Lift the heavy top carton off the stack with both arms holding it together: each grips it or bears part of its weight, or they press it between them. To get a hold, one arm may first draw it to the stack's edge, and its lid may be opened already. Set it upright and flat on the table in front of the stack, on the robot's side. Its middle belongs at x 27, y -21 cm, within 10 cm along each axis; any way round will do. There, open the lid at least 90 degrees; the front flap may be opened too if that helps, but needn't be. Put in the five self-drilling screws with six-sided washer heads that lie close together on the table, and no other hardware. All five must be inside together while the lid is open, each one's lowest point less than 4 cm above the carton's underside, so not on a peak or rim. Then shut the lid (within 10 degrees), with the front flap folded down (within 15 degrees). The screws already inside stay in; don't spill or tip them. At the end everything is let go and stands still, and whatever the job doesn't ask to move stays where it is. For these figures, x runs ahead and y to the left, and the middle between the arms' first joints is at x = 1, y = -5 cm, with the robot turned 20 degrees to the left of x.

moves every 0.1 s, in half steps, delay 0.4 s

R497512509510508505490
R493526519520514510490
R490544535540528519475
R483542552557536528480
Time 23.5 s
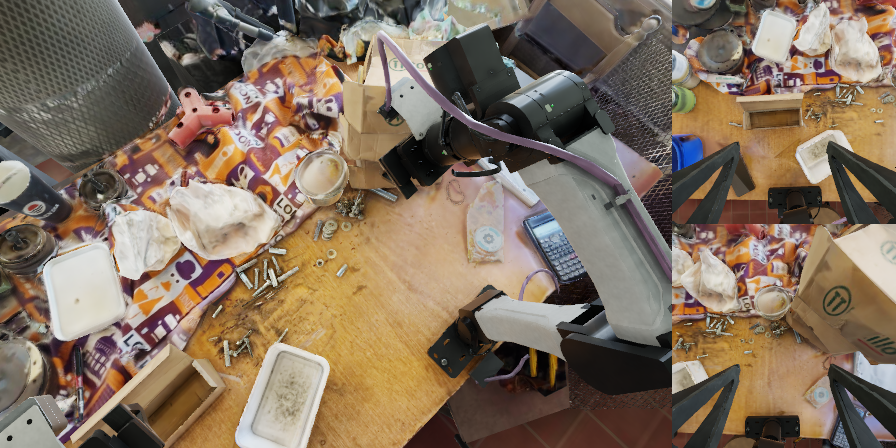C570 R524628324470588538576498565090 L429623227472591531574499567090

R476536571570544536470
R472524589579550542480
R470514598584554545470
R470504598587556548480
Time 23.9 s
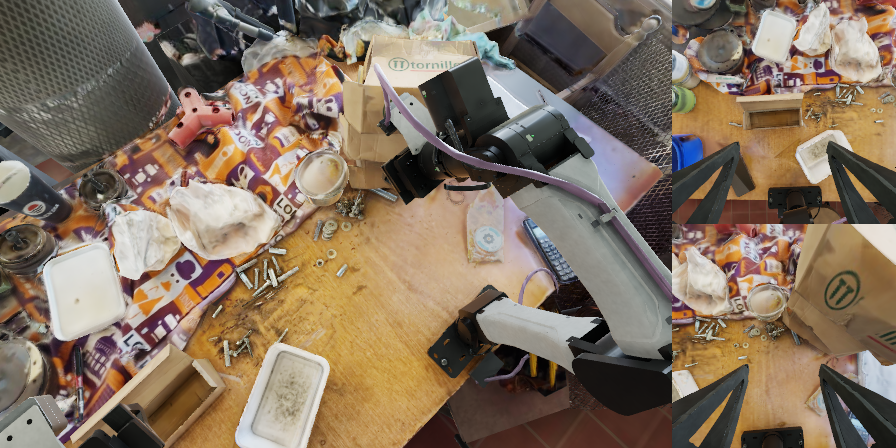C570 R524640324472583548581494558061 L429623227472591531574499567090

R475488598588556552474
R479476597591556555484
R482460600577546549487
R486450599562536543500
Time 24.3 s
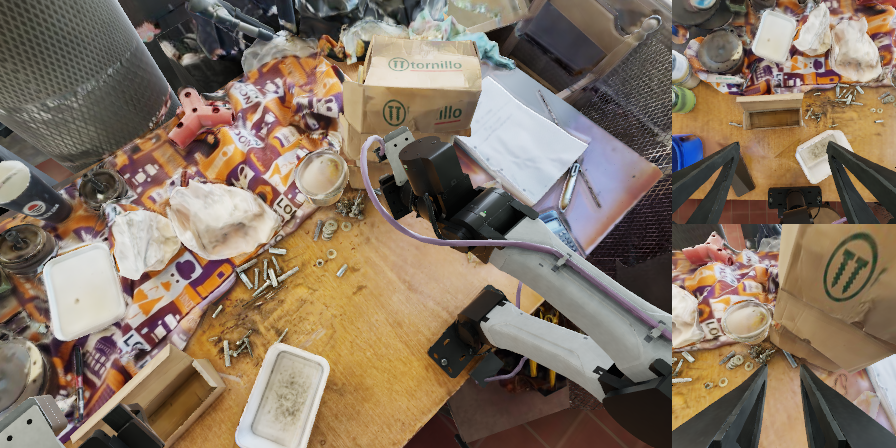C570 R521655332475565571590488542028 L429623227472591531574499567090

R488432594548524537500
R492422587537514530500
R493404569529508524500
R488404548520502517500
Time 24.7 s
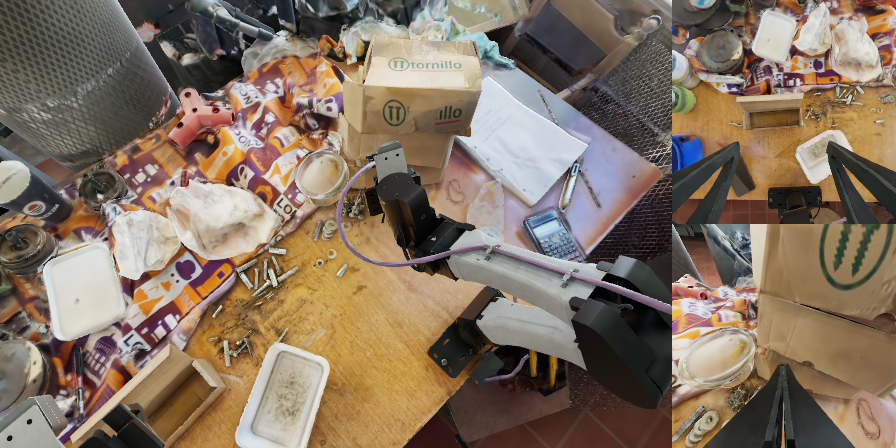C570 R518664345486539591597489520000 L429623227472591531574499567090

R485394519507498510500
R488386502497498505500
R491376497492498502500
R495382497487498500500
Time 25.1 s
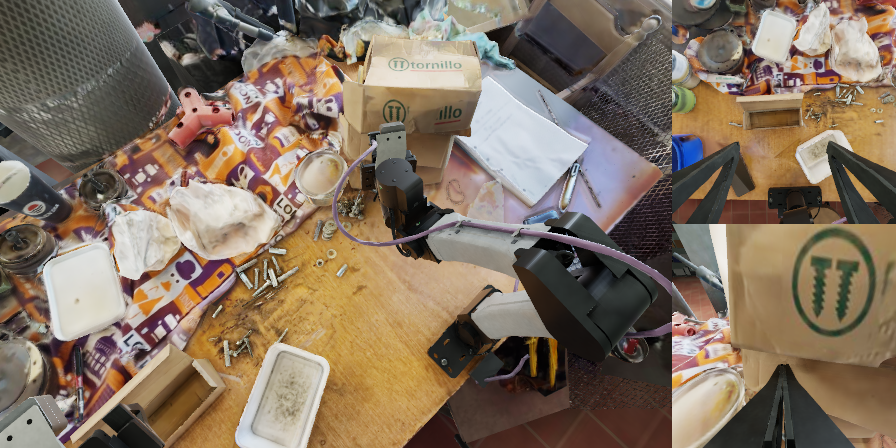C570 R518656358490524597599499510000 L429623227472591531574499567090

R497406503480498496500
R500420506477498493500
R502424514475498493500
R507424523475500493500
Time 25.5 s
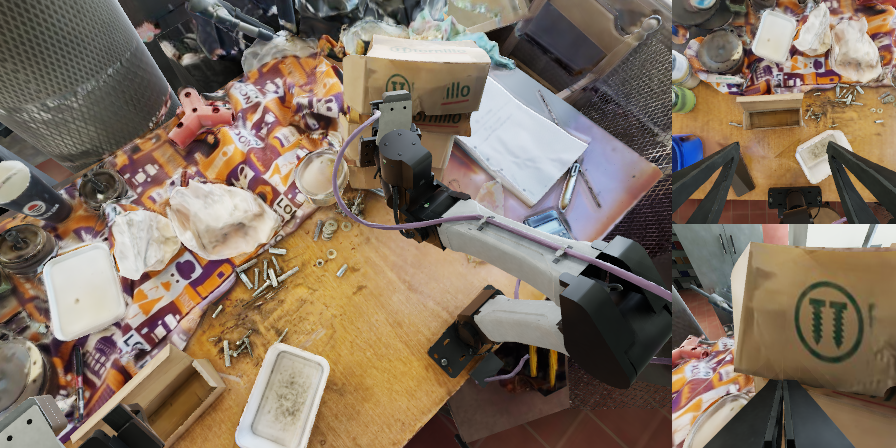C570 R516635360489521597599502510000 L429623227472591531574499567090

R505430536475500493500
R505442542475498493500
R505452549475498493500
R506454553475496495500
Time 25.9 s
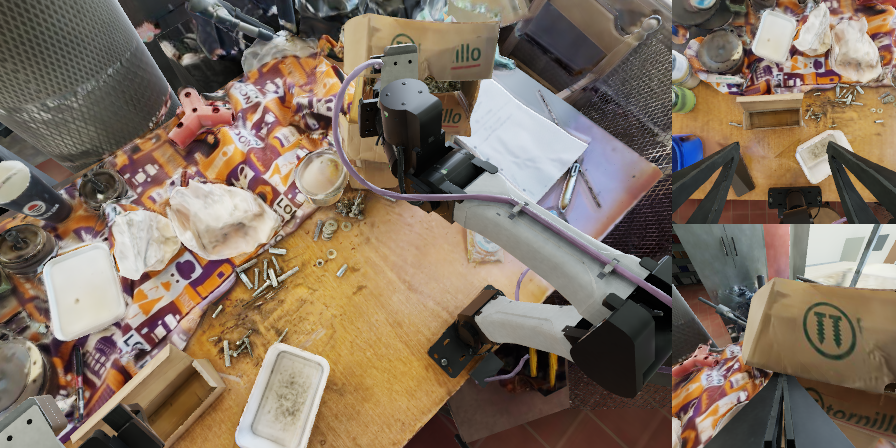C570 R515620362489527596599502511000 L429623227472591531574499567090

R506460553478496497500
R505468549480496496500
R504478545482496495500
R502482546484496495500
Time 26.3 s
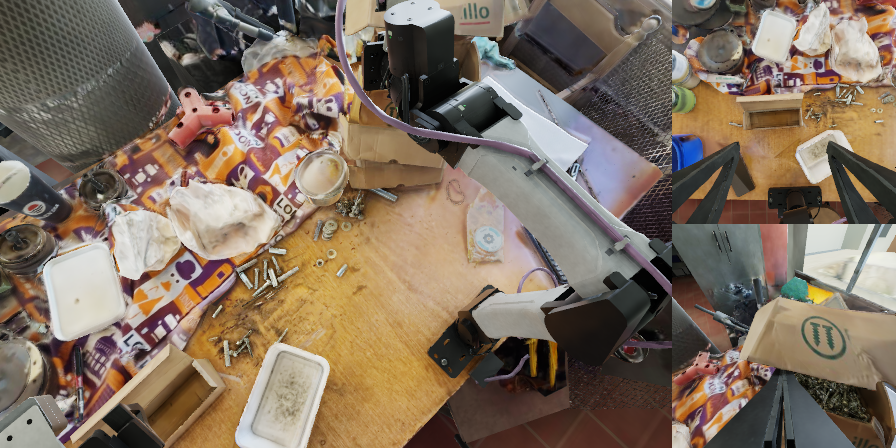C570 R516606373491536593600501509000 L429623227472591531574499567090

R503486549486496496500
R506488551491496497500
R505492549492496496500
R503492543492496496500
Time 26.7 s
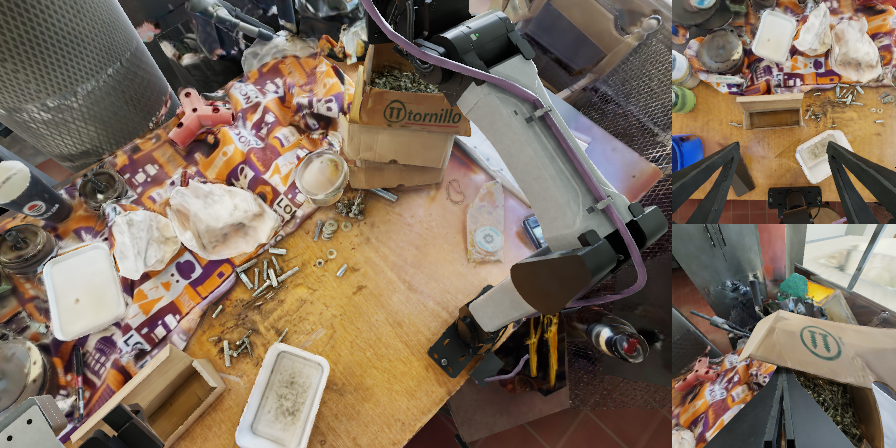C570 R517599381491542590600502509000 L429623227472591531574499567090

R502494531495496497500
R502498518495496497500
R502506506495496497500
R499504503
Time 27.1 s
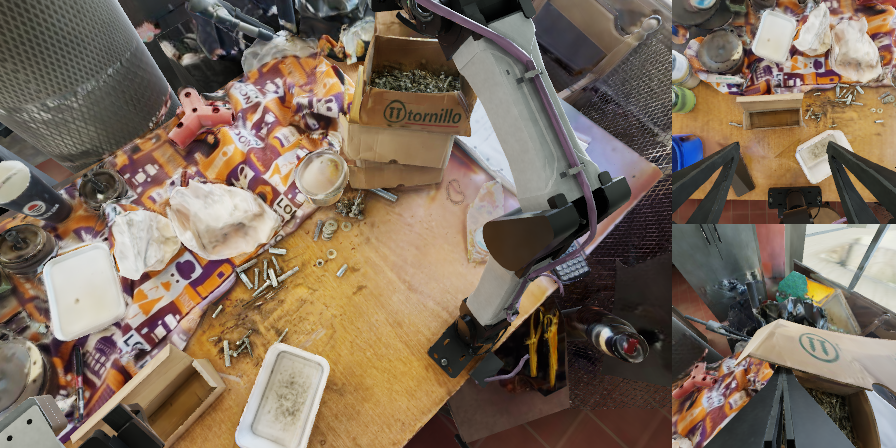C570 R519596392491545589600502509000 L429623227472591531574499567090

R501508485
R507510468497500497500
R518516438497502499500
R530492411503504501500
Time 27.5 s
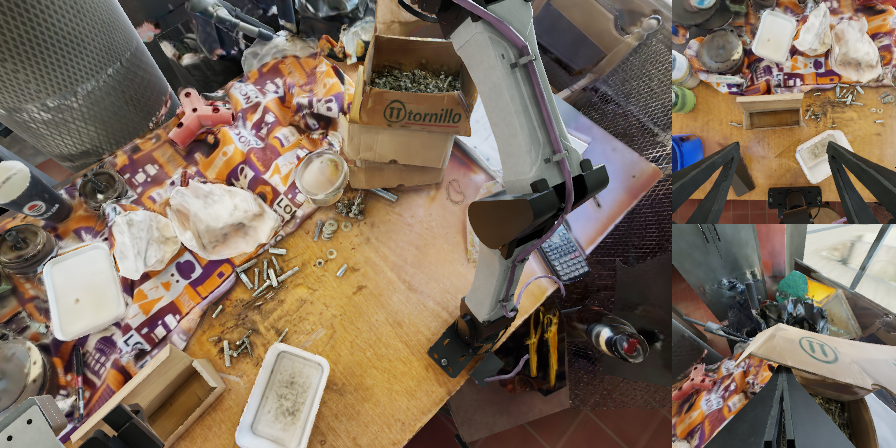C570 R519595394491546588600501510000 L429623227472591531574499567090

R551484404503508503514
R562480413502512506508
R589506436492516507514
R608540451480518504507
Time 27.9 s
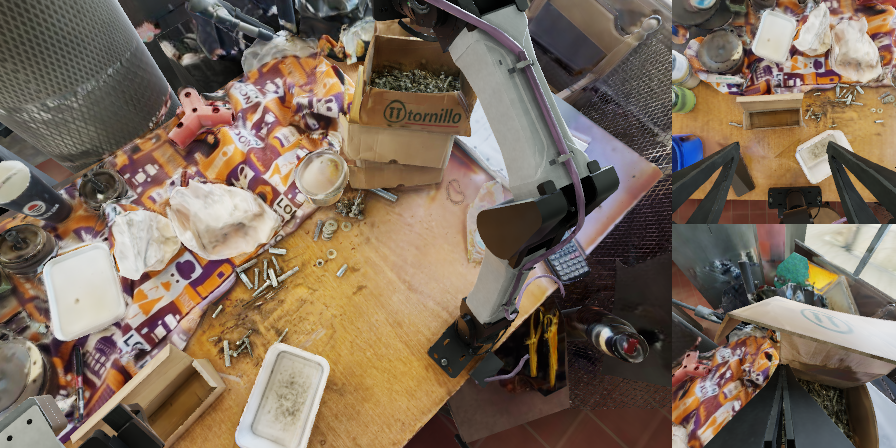C570 R522607386493556583599497510000 L429623227472591531574499567090

R623562457469518502516
R619572451465514503511
R601570453465510503516
R587570457465506503511
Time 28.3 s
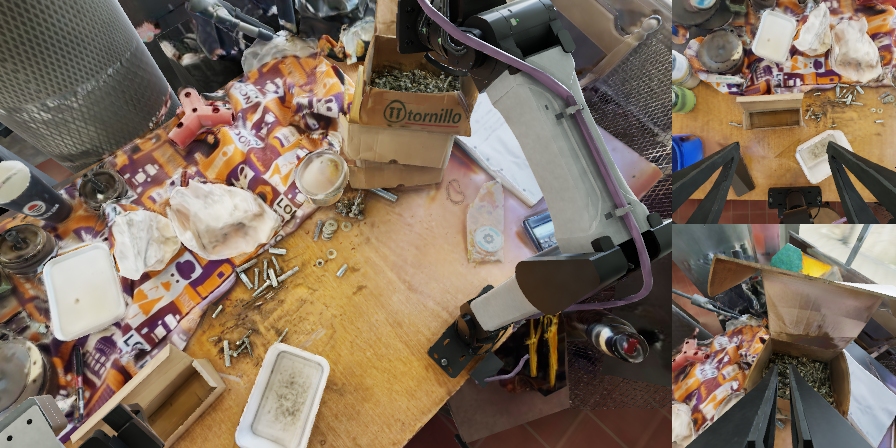C570 R532606375497557582600499505013 L429623227472591531574499567090

R562572476465502503506
R544580492465498503500
R525586511465496503500
R514592523465496503500
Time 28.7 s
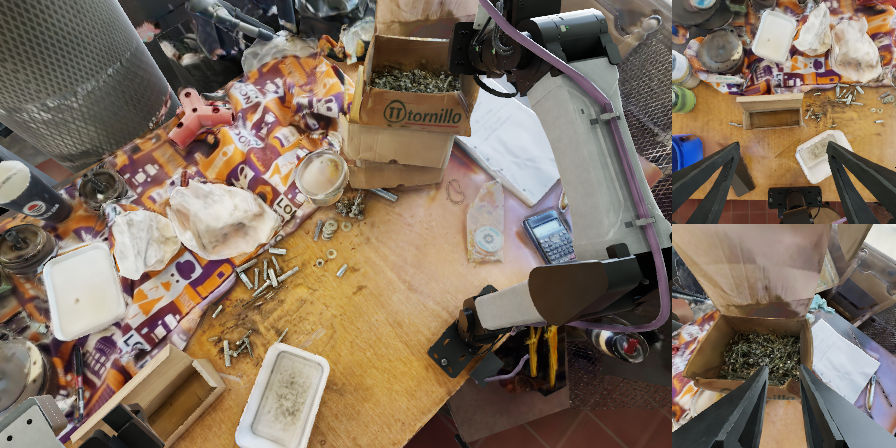C570 R553619370506571570600499492034 L429623227472591531574499567090

R506568519473496502500
R502534514484496501500
R500504506494496502500
R499490503
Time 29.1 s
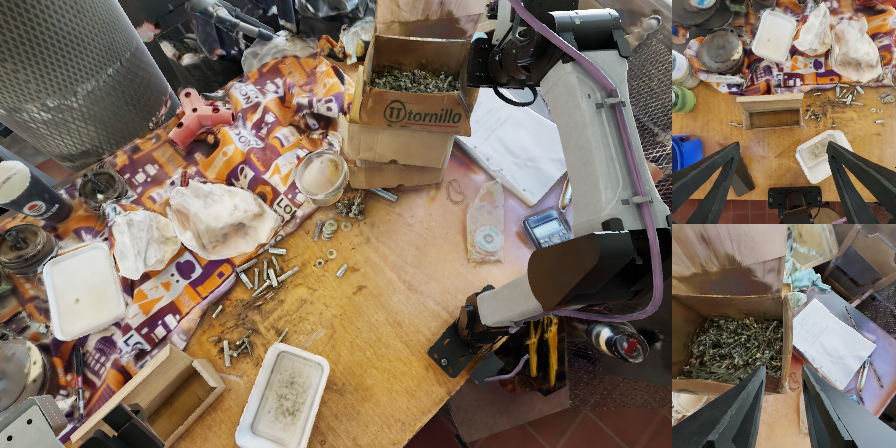C570 R562631370508582557599498489036 L429623227472591531574499567090

R500492500
R499494498
R500494500
R500494500
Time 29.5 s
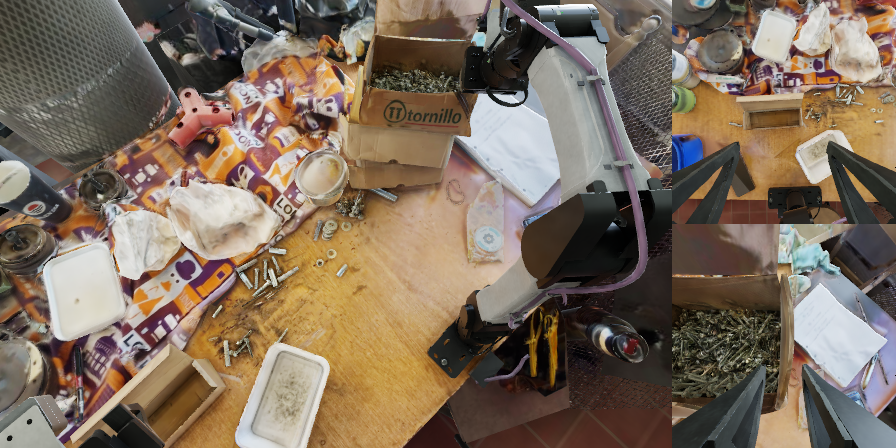C570 R563639372507587549599498490036 L429623227472591531574499567090

R500496500
hold
hold
hold
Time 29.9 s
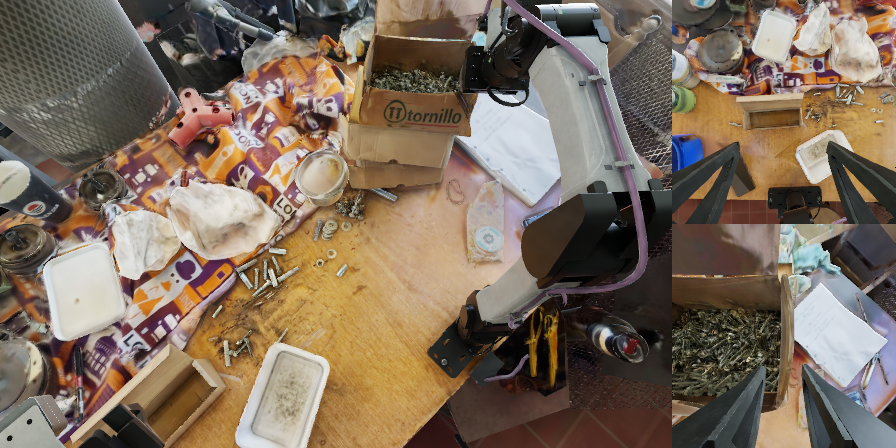C570 R563638372506587549600498491036 L429623227472591531574499567090

hold
hold
hold
R501504508 L519498519504506501500
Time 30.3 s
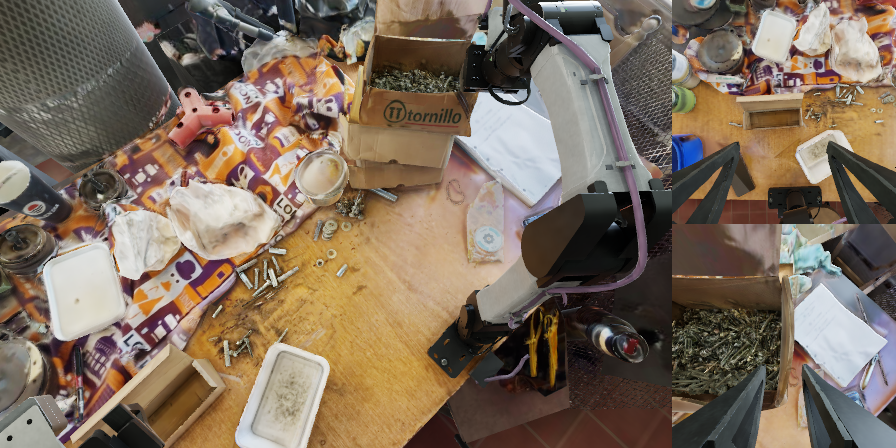C570 R563638372506587549600498491036 L429623227472591531574499567090

R500512515 L537496536508512504500
R502526527 L571494570514524506487
R502534539 L592486590522530510487
R504538545 L602478604527532512484
R502538546 L599476607529530512490
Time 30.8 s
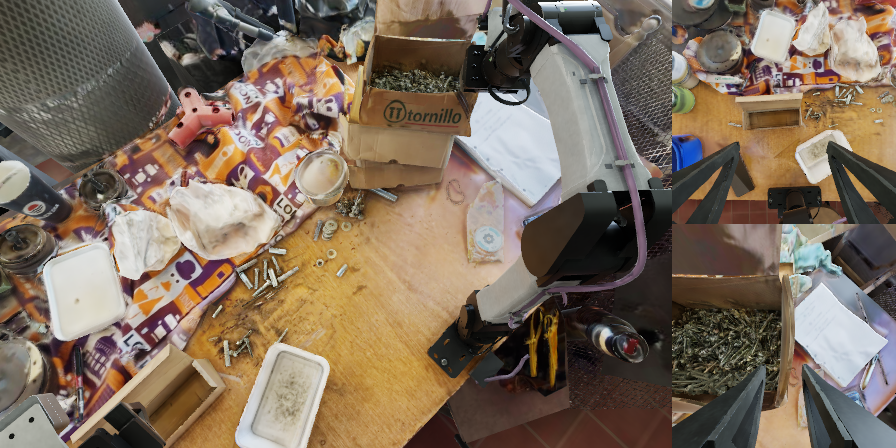C570 R563639372506588548600498491036 L431624229474591532576499565090

R501526535 L592476609529526512486
R500518527 L588478612531526511491
R501508516504500501485 L589476614533526511486
R501506510504500499485 L588476619533526511490
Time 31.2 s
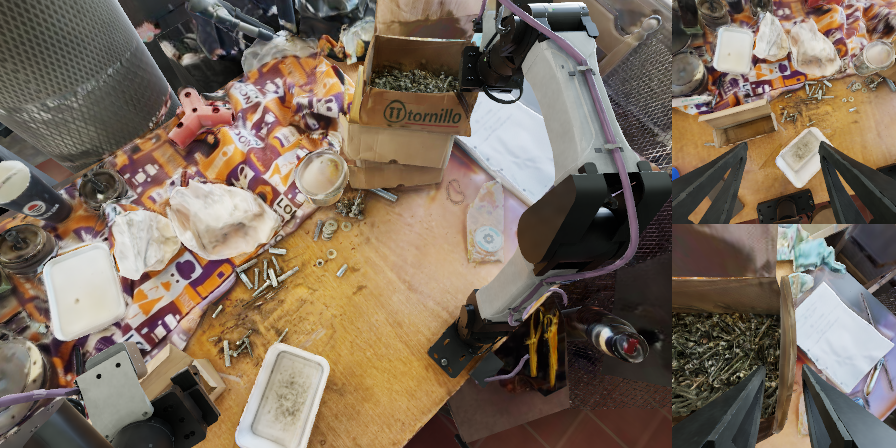C570 R563644376506588547600498491036 L447624243480587544588496547071

R500506506502500499479 L588476623533526511486
R500506506502500499486 L587478628533528511491
R499506504502500499484 L583480629533528511486
R499506504502500499491 L581478629535530510490
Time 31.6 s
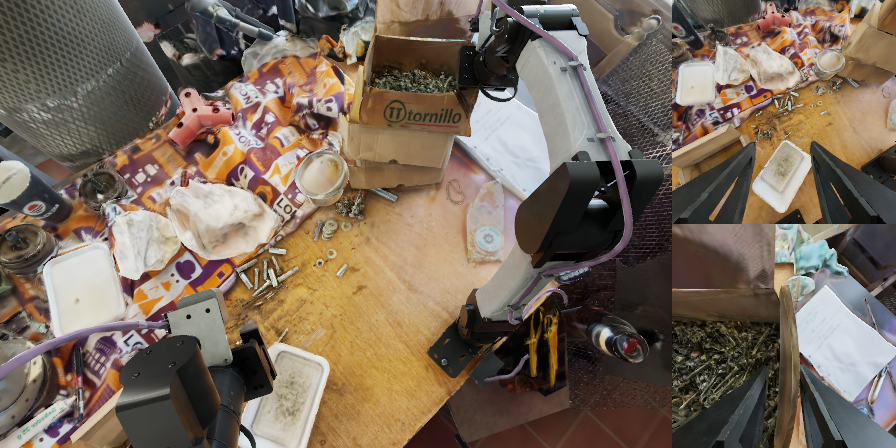C570 R563646380506588548600498491023 L467622262489579560597496524051

R499506504500500500494 L577476631535526510491
R499506504501500502494 L576472633535522510495
R499504496501500502494 L573468636532514507500
R499504490 L569460637531506505500
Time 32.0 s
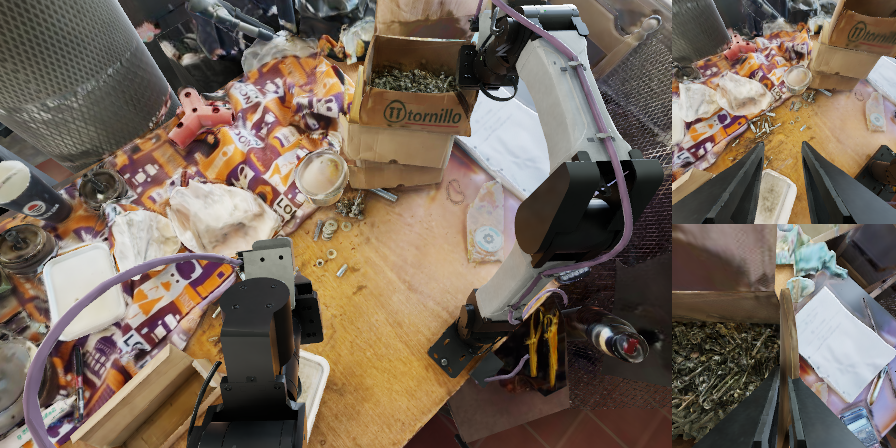C570 R563646380506587548600498492007 L481623278497573568600497508035

R496502476 L561460638530500503500
R495500459 L557466633528498502500
R493498446 L548472625525496500500
R493494433494500502494 L542478619523494499500
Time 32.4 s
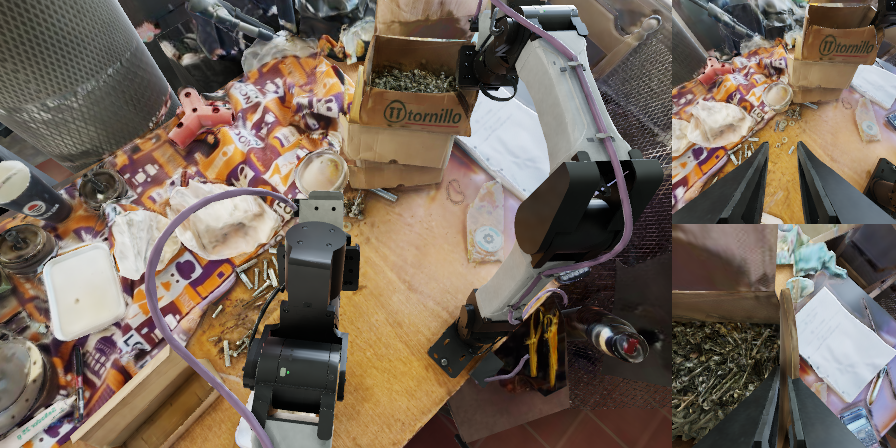C570 R564646380506587548600497492006 L495626297504568574600500495029

R491492419490500503494 L529476590520494498500
R491490406486500502494 L519476565518494498500
R488490397482496504494 L508474537514496498500
R485490394480492504494 L504470524512496498500
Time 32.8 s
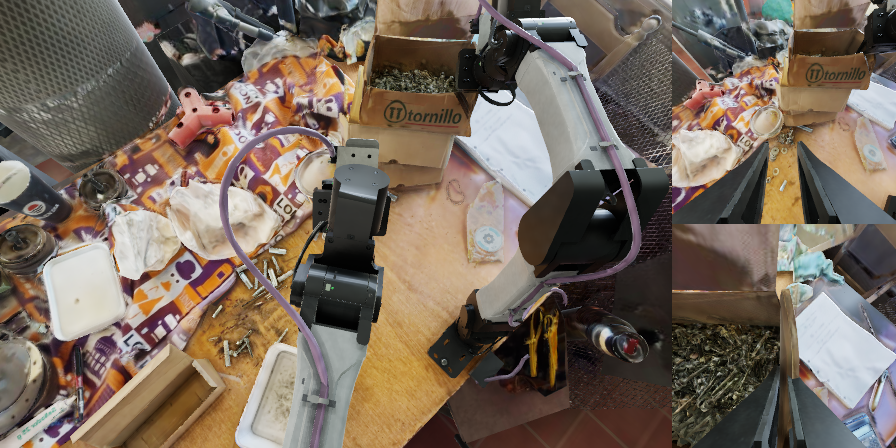C570 R564646380507584555600497491006 L506627318504561579600502493029

R479490395480486504494 L504472518512498498500
R476490399480482504494 L502478514510498499500
R475490407481482506494 L502482514508498499500
R473490414481482506494 L502484512508498499500
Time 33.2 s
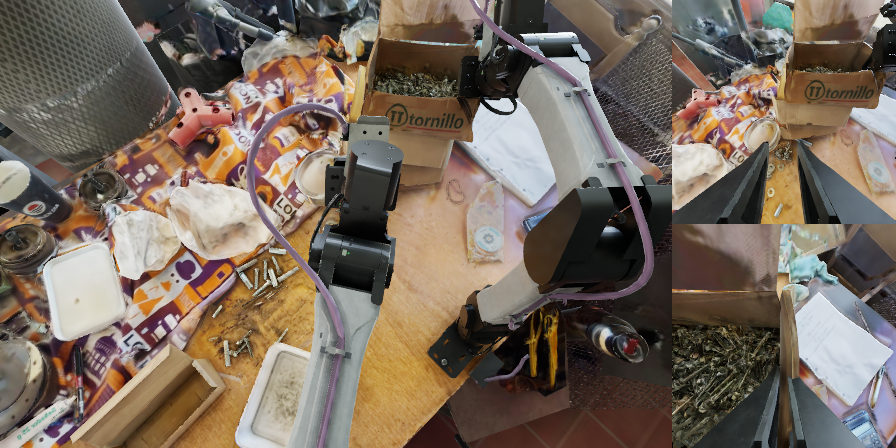C570 R565646376509582556599497489006 L508627325503558581600502494029

R473492423481482506494 L502486512506498498500
R472492427481482506494 L502490508
R473492429481482506494 L502494506
R473492429481482506494
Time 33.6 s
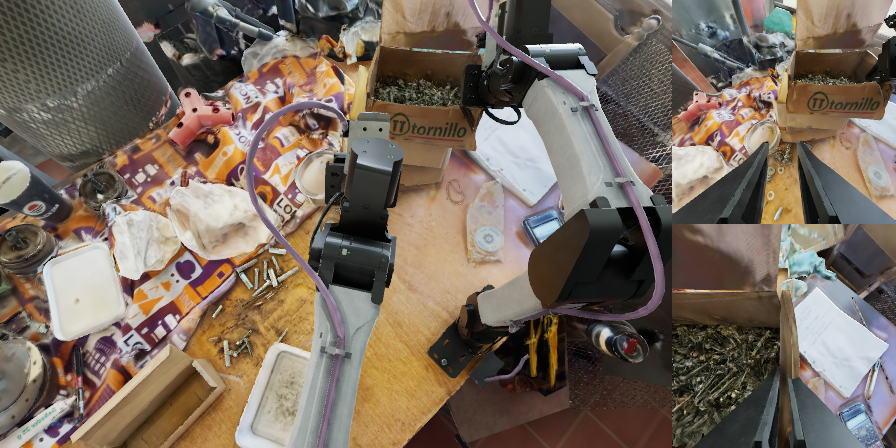C570 R565645371509582556599496490006 L508625326503556583600502495029

R473492429481482506494
R473492429481482506494
R474494433481484506494
R473494441483484507494
